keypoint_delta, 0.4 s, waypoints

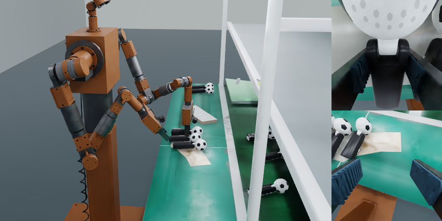R -4 727 1668, 63 76 14, 21 0 -98, 64. L 117 840 1960, 0 100 0, -16 0 -99, 38. Camera 875, 0 34 94, 100 0 0

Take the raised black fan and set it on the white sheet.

R500500500499500504501500496 L500507501506501538494501463
